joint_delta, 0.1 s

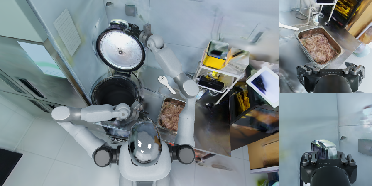R joints -134 -83 123 40 105 -26 -8, 812 108 710, 73 68 -6, 68 -73 -11, 58. L joints 139 39 -107 -134 -137 34 -24, 285 -78 289, 11 -69 -72, -83 -46 32, 102. Camera -149 11 1374, 52 0 -85, -3 -100 -2

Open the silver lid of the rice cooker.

R502499501505502500507528
